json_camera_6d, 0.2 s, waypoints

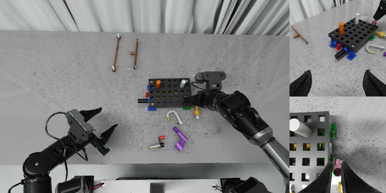R 204 0 697, -10 -13 99, 99 -2 10, 10. L -123 71 596, 64 -49 60, 71 67 -21, 67. Camera 740, 0 -37 -93
{"right": {"position": [0.204, 0.000, 0.697], "rotation": [-0.006, -0.991, -0.132, 0.995, -0.019, 0.099], "gripper": 0.010}, "left": {"position": [-0.123, 0.071, 0.596], "rotation": [0.295, -0.560, -0.774, 0.712, 0.669, -0.213], "gripper": 0.067}}

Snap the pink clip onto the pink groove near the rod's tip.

{"right": {"position": [0.201, 0.000, 0.705], "rotation": [0.004, -0.992, -0.129, 0.994, -0.010, 0.111], "gripper": 0.000}, "left": {"position": [-0.122, 0.071, 0.597], "rotation": [0.295, -0.567, -0.769, 0.712, 0.667, -0.219], "gripper": 0.068}}
